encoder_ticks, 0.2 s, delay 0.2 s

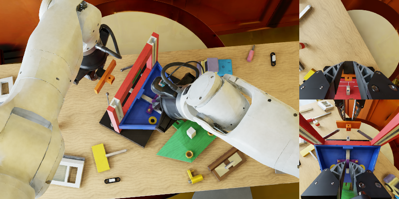R joints -72 -57 36 -90 22 44 12, 371 -42 153, 29 41 -86, 81 -59 0, 7. L joints 42 -89 -51 -26 -117 20 71, 473 97 145, -6 -8 -99, 81 -58 -1, 24. Camera 110 14 1064, 29 -4 -96, -12 -99 0
1225,1401,2455,1024,2301,2545,2180,7,2522,1030,1466,1752,713,2271,2851,24

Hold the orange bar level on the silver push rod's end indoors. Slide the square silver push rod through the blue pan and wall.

1236,1383,2452,1037,2298,2550,2179,0,2522,1030,1466,1752,713,2271,2851,0
